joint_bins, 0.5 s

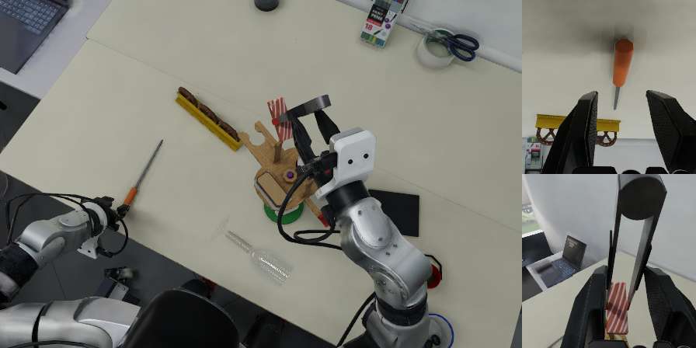R joints -95 -47 15 5 103 58 -21, 355 1 433, 65 76 -1, 75 -65 -13, 26. L joints 53 75 35 -26 94 -33 -8, 177 324 50, 57 5 -82, -8 100 0, 34. Camera 106 -58 940, 29 14 -95, 45 -89 0

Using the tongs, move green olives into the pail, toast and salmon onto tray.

127 141 119 123 124 172 137 49 128 128 128 128 128 128 128 107
